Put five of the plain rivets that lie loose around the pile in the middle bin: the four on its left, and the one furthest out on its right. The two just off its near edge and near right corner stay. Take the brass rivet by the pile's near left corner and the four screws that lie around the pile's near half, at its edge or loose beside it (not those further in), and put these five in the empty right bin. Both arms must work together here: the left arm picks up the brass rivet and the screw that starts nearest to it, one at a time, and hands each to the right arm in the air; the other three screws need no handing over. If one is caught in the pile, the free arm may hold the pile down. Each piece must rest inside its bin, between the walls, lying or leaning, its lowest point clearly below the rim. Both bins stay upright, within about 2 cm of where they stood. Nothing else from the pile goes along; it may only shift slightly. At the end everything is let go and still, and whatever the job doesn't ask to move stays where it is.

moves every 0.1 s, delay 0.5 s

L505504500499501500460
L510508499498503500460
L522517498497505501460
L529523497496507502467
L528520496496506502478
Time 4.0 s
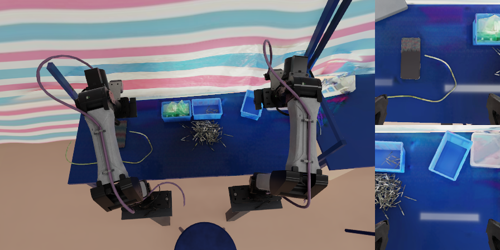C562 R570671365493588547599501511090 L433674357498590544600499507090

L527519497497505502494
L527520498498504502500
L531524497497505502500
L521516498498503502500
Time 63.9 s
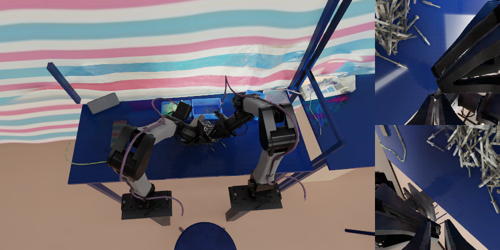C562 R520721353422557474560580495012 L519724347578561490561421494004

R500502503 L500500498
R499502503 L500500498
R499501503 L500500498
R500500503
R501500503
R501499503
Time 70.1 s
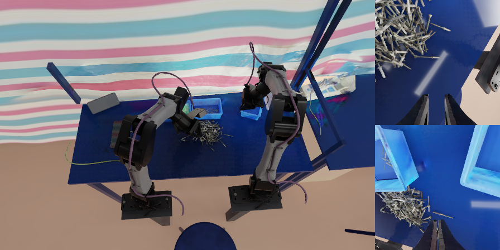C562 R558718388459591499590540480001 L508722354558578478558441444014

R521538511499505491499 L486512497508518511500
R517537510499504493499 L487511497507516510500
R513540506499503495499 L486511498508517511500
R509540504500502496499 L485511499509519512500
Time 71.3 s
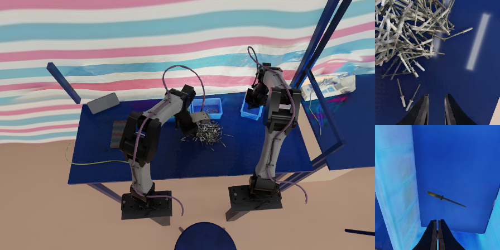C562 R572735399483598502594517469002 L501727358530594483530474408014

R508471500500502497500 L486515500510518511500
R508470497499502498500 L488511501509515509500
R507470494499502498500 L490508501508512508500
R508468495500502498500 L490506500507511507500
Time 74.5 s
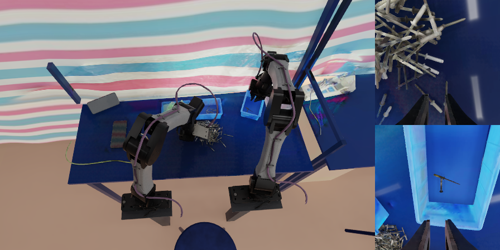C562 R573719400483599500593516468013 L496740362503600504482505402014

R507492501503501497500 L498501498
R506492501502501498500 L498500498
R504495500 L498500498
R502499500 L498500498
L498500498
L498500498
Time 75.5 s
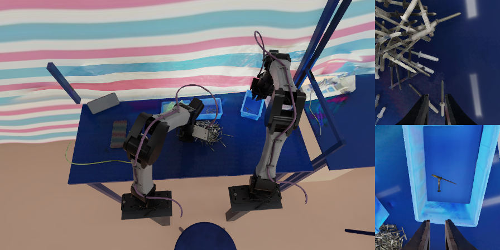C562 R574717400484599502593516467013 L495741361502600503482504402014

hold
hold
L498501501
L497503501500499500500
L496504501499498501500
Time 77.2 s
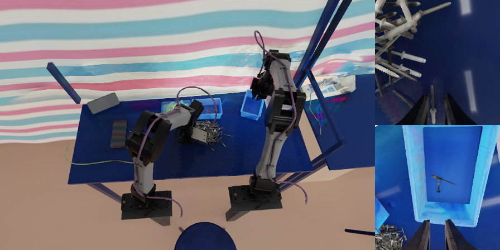C562 R575717400484599503593516467013 L493745359498600499482498402014

L500498500
L499497500
L499496500
L499496500
L499498500500500500486
L499499499499500501486
L499500499
L499501499
L500500501
L500499501
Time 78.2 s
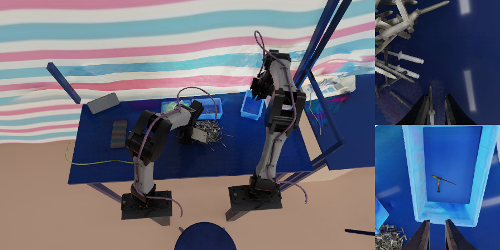C562 R575717400484599503593516467013 L493745359498600498482498402008

L500495501
L500491502501499499500
L500482503
L502473504
L504462506
L505454508503500498500
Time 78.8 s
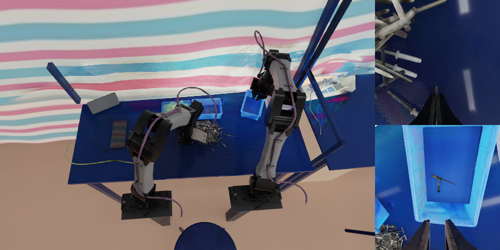C562 R575717400484599503593516467013 L493745358497600498482497402001

L505452507503500498500
L503455505
L501463502
L500469502
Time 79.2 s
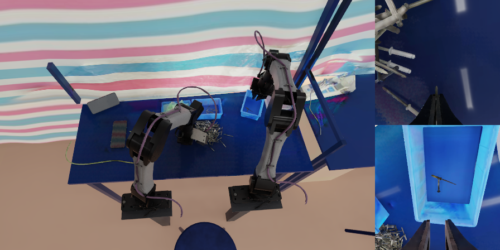C562 R575717400484599503593516467013 L492743358496600495482495402001

L500477501
L500483501
L500486501
L501487502503500498500
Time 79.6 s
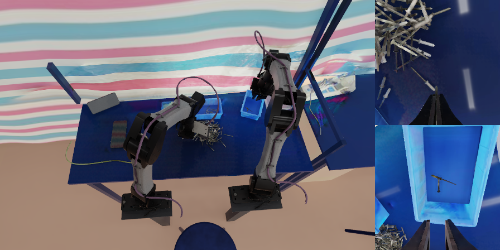C562 R575717400484599503593516467013 L494732361497600497482497402001

L502487504503500498500
L502487504503500498500
L502487504503500498500
L502487505504500497500
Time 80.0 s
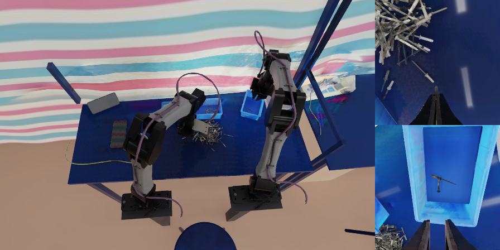C562 R575717400484599503593516467013 L494729360496600496482495402001

L502488505504500497500
L503488505504500497500
L503488505504500497500
L503488505504500497500
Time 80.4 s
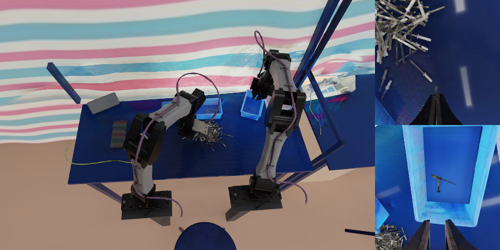C562 R575717400484599503593516467013 L494728360496600495482494402001

L503488505504500497500
L503488505504500497500
L503489504503500498500
L502491504503500498500
L502495502
L500498500
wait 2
R496501497501500499500 L503499505501499499500
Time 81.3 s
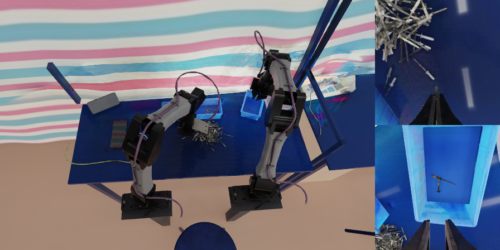C562 R575717400484599503593516467013 L494726361497600497482497402001

R491501493503501498500 L505498510502498498500
R480502484505501496500 L512498523504497496500
R471497479510501494500 L517499533506496495500
R472488488513501493500 L516504532504495495500
R471485492516501493500 L517509533504494495500
R473490493517503492500 L518509536504493494500
R470497484515503492500 L522508541505493493500
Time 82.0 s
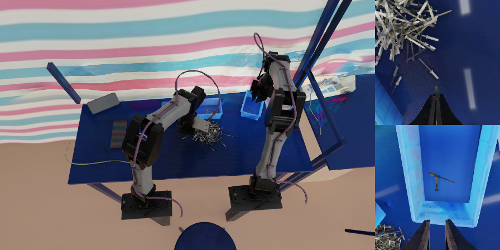C562 R574720397485599500593514466013 L495724362499600500482499402001

R466496483516503492500 L524507545506492492500
R466494486517504492500 L524508545506492491500
R468494486518505492500 L524508544506492491500
R469495486517505492500 L523512543506493491500
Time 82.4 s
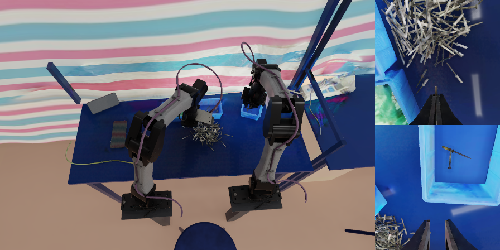C562 R564720389490599506594511469013 L500722372503600507485507401001

R470496484517506493500 L523515542506493491500
R470495485517506493500 L523518541506493491500
R470495483517507493500 L518527533504494493500
R470495483517507493500 L514535526502495495500
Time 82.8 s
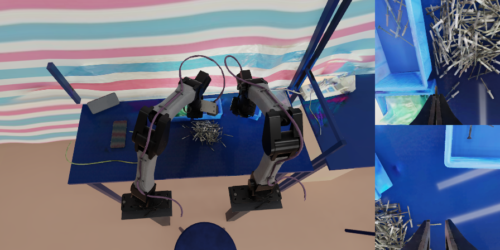C562 R553721379498599515595506471013 L506721384509599514491515402001

R471496482517507493500 L511540520501497497500
R472497482517508494500 L509539516500497497500
R473496481517508494500 L507536513500498497500
R473496481517508494500 L505533510500498497500
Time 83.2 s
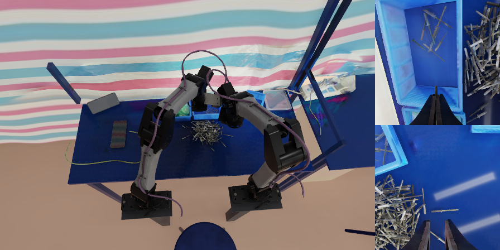C562 R541722370506597525596501472013 L512723396514597522498522403001

R474499480517508493500 L504532507
R477504478517509491500 L502532505
R482504482515509492500 L502530504
R485508487516508494500 L501526502498498499518
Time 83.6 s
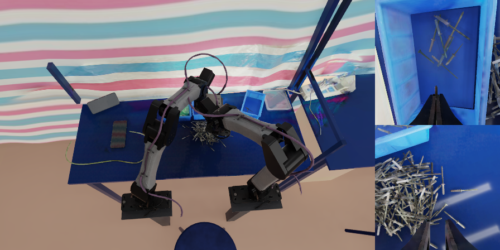C562 R529723362513593535596497473013 L514731400515596523500524403001

R488513491516507495500 L500523502498498499518
R494518495513506496500 L499515500498498499513
R497519500511505497500 L499509499498498499500
R501514505509504500500 L498495497497498499500
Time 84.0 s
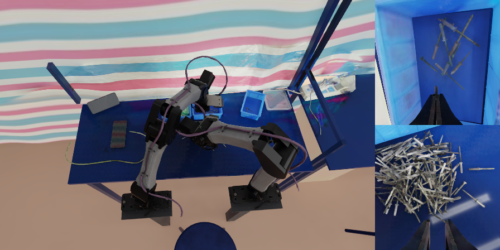C562 R517725353520586546596493471013 L515735402517595525500525403001

R504512506508503500500 L496480496497498499500
R505508505506502500500 L497475497
R504504504505501500500 L493464496499497498500
R504501503505500499500 L487458491499496498500
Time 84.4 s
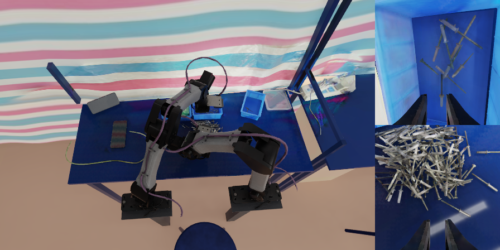C562 R512731348527580553594490467013 L516735402517595525500526403017

R505500502504500499500 L484458489499495499500
R506500501504500498500 L476470484496492500500
R506500501504500498500 L470484480494489501500
R506500501504500498500 L464496475491486502500
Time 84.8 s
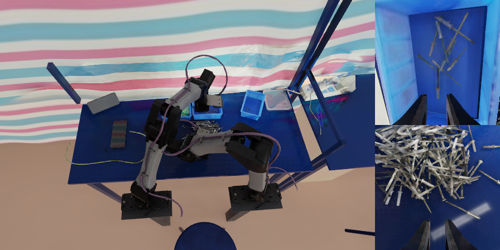C562 R512735349528579555593492465013 L515732401515596523500523403017

R507500501503500498500 L459504471489485504500
R507500501503501498500 L459506471489485504500
R507500501503500498500 L460506472490485504500
R506499500503500498500 L472504480494489503500
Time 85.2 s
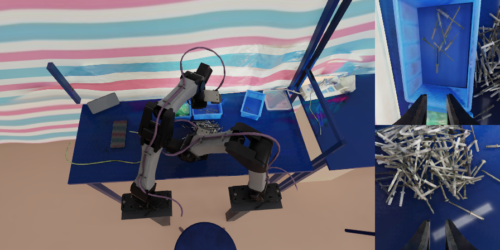C562 R511735349527579556593493464013 L510720397515596523504522403017

R506499500503500498500 L472503480494489503500
R506499501503500498500 L469504479493488503500
R506499501503500498500 L463505475492487504500
R506499501503500498500 L470505480494489503500
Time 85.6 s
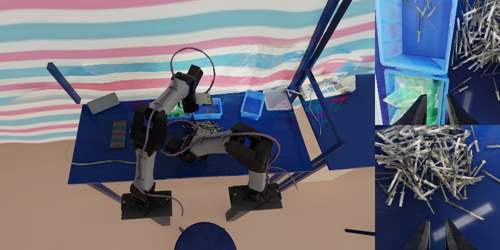C562 R511735349527578556593493464013 L498720388509599514516513402017

R506499500503500498500 L475504482494490503500
R506499500503500498500 L479504484495492503500
R506499501503500498500 L479505484495492503500
R506499501503500498500 L480505485495492503500
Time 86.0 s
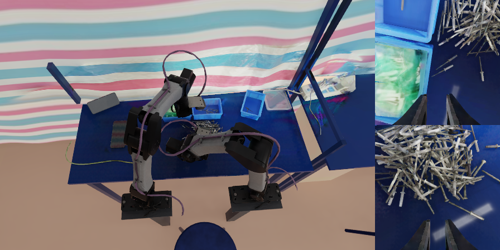C562 R511735349527578556593493464013 L489720382505599509525507404017

R506499501503500498500 L483504487496493502500
R506499500503500498500 L486504489496494502500
R506499500503500498500 L489504491497495502500
R506499501503500498500 L490504492497496502500
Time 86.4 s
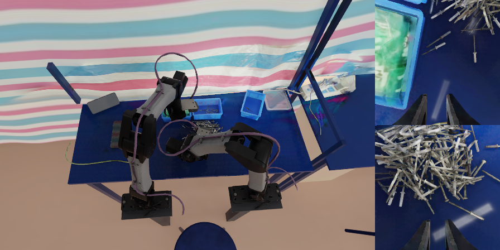C562 R511735349527578556593493464013 L481720377503600504533503406017

R506499501503500498500 L489504491497496502500
R506499501503500498500 L488504490497495502500
R506499500503500498500 L487504490497495502500
R506499500503500498500 L490504492497496501500
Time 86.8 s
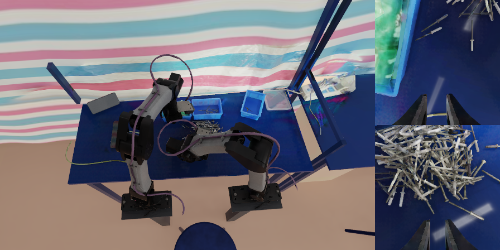C562 R511735349527578556593493464013 L477721374501600501538501407017

R506499500503500498500 L493504494497497501500
R506499501503500498500 L495504495498498501500
R506499501503500498500 L496504495498498501500
R505499501503500498500 L496504495
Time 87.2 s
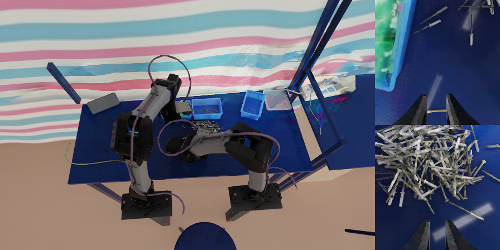C562 R511735349527578556593493464013 L475721372500600500540500408017

R505499501503500499500 L496504495
R504499501503500499500 L496504495
R504499501 L496504495
R503498501 L496504495
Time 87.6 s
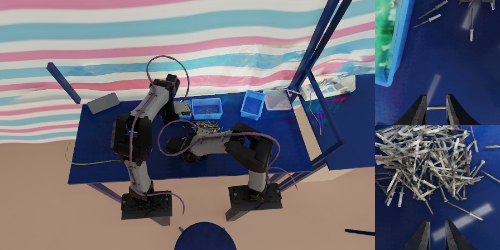C562 R512736349528578556593493464013 L474721372500600499541499409017

R503498501 L497503497
R504498501 L498501499
R504499502
R504498501
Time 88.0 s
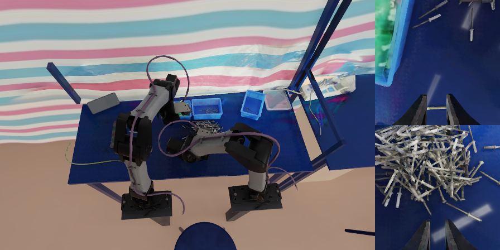C562 R512736349528578556593492464013 L474721371500600499541499409017

R503498501
R503498501
R503498501
R503498501
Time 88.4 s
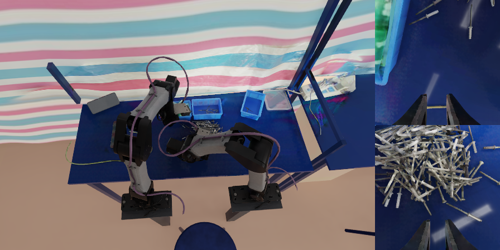C562 R512736349528578556593492464013 L473722370499600498542498409017

R503498502
R504498502
R503498502
R503498501
R503498501
R503498501
R503498501
R503498501
R503498501
R502498501
hold
R499498501
R499498500
R499498500
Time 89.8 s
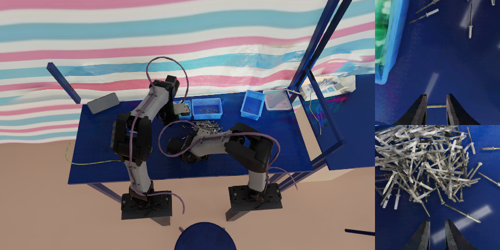C562 R513736350529577557593492464013 L473722370499600498543498410017

R499499503498502499500
R499500505497504497500
R499501507495506495500
R501505507495505495500
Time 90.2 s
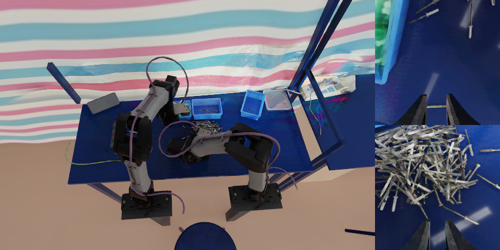C562 R513736350529576558593492464013 L473722370499600498543498410017

R506507505496503496500
R506506501496502497500
R505507501497501498500
R505509501497500498500
R505508501497500498500
R505510502497500498500
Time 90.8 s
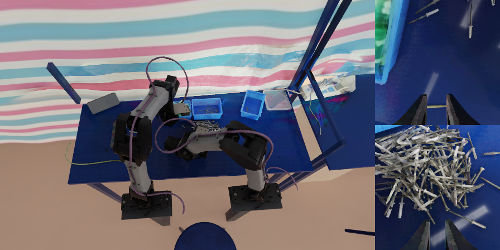C562 R512736352533576556591489461013 L473722370499600498543498410017

R505511503497499499500
R504510503497499499500
R503508501497499498500
R500506500497499499500
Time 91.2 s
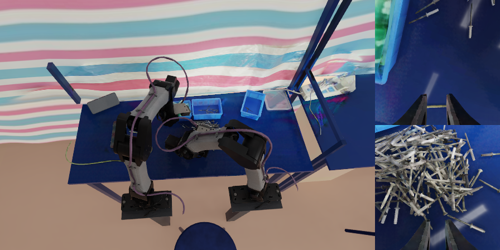C562 R513737353535576555591488459013 L473722370499600498543498410017

R500505500497499499500
R500505500
R500505499497499499500
R501505499497499499500
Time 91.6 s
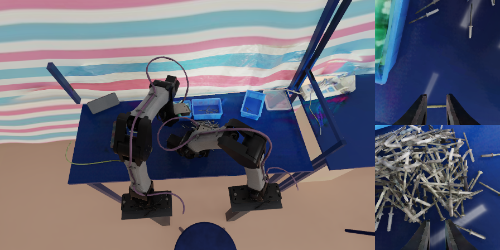C562 R515738354535576555590488459013 L473722370499600498543498410017

R501505499497499499500
R501505499497499499500
R501505499497499498500
R502505499497500498500
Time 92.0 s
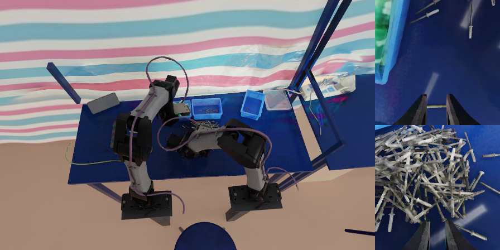C562 R514739354535576555590488459013 L473721370499600498543498410017

R502505499497500498500
R502504499497500498500
R501504499497499499500
R501503499497499499500
R501503499497499499500
R502504499
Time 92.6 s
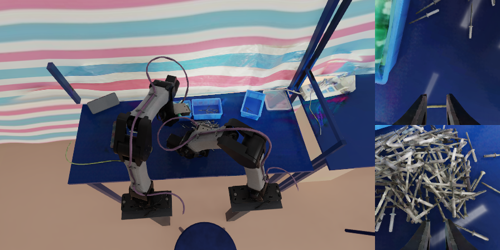C562 R514739354535576555591488459013 L473721370499600498543498410017

R501504499
R502504499
R502503499
R502503499
R501503499
R501503499
R501503499
R501503499
R502503499
R503506498498500498500
R504508497498501497500
R505509496498501497500
R505509496497500497500
R505508496498500497500
R505509496497500497500
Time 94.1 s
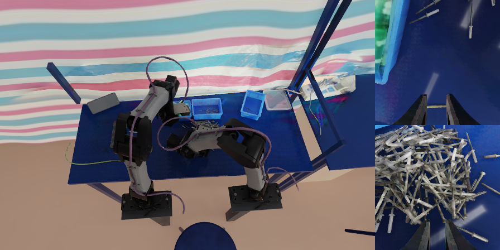C562 R514739355535576555591487460013 L473721370499600498543498410017

R505511496497500496500
R505511496497500496500
R505511496497500496500
R505512495497501496500
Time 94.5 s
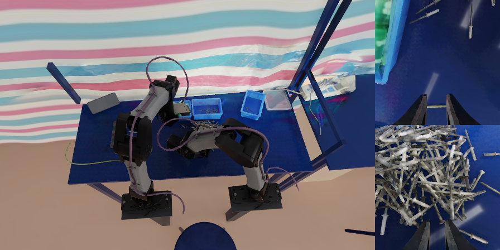C562 R515741354537576554590485460013 L473721370499600498543498410017

R505514494496501496500
R500500500500500500500
R500500500500500500500
hold
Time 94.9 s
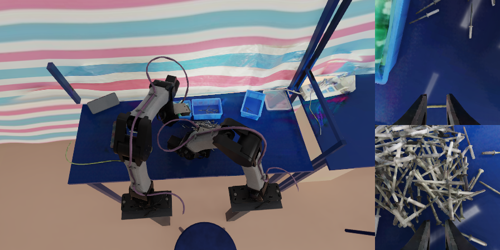C562 R516742354539575553590482460013 L473721370499600498543498410017

hold
R500502499499500500486
R501503499499500500486
R501503499
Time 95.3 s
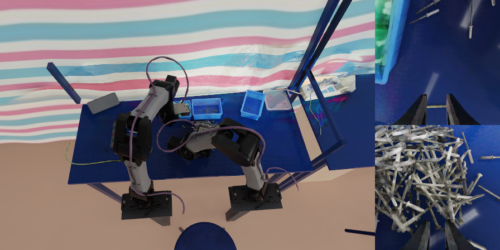C562 R517742355540573555590481460013 L473721370499600498543498410017

R502504498499500499500
R501503498
R501503498
R500499498
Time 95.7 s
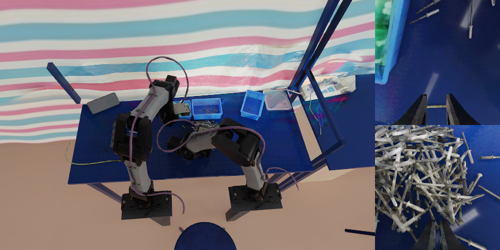C562 R517742355540573555590481460004 L473721370499600498543498410017

R499495498499500500497
R498495496
R496494494
R496493491
R494492490
R493491487
R493489486
R494482489
R495474494
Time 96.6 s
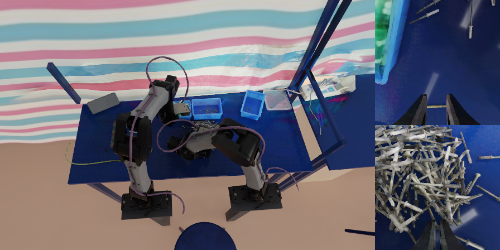C562 R517742354541573555589480460004 L473721370499600498543498410017

R496465498500502503497
R498460499
R502461499
R505464499
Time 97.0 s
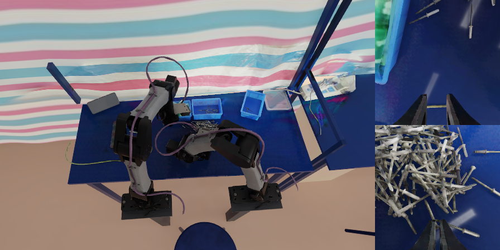C562 R517741351542573555589478461004 L473721370499600498543498410017

R506470499
R506475500
R505482500
R503487499
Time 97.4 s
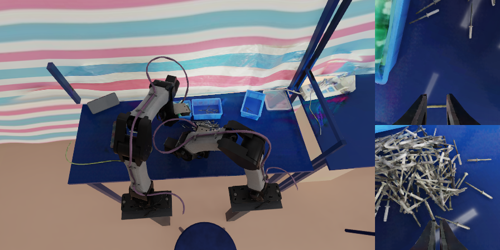C562 R515733351540573555590481460004 L473721370499600498543498410017

R501490499
R500491499
R499491500
R499493500
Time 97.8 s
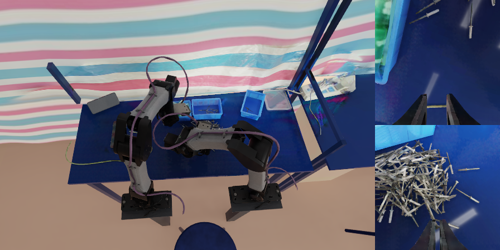C562 R516725351541573555589481459004 L473721370499600498543498410017

R499495500
R499495500
R499495499
R499495500
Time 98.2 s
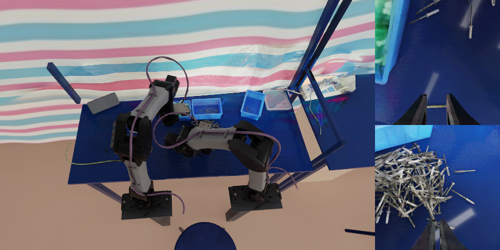C562 R517724351541573555589480460004 L473721370499600498543498410017

R499495500
R499495500
R498495500
R498495500
R498496500
R499497499
R500497499
R499498499
R499498500
hold
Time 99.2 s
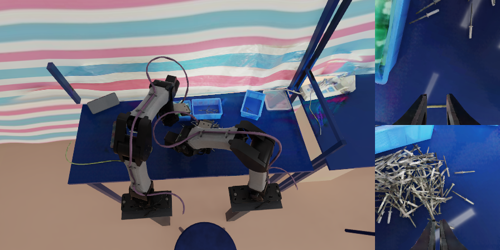C562 R517723351541573555589480460004 L473721370499600498543498410017

hold
hold
hold
R504499504500501502497
